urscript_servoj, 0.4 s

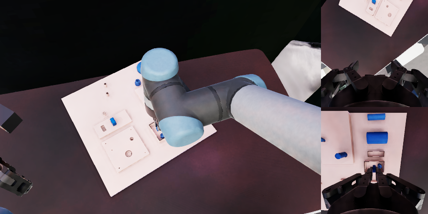R joints -174 -78 121 -132 -90 77, 462 -71 69, 0 0 -100, -95 -32 0, 8. L joints -204 -116 117 -89 -91 19, 328 248 289, -3 0 -100, -68 -74 2, 85. Camera 154 2 753, 47 -11 -88, -23 -97 0
servoj([-3.0418, -1.3668, 2.1034, -2.3096, -1.5748, 1.3414]) # right
rq_move(230) # right
servoj([-3.5563, -2.0213, 2.0387, -1.5600, -1.5815, 0.3269]) # left
rq_move(0) # left

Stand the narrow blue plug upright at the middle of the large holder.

servoj([-3.0418, -1.3447, 2.1128, -2.3383, -1.5748, 1.3402]) # right
rq_move(255) # right
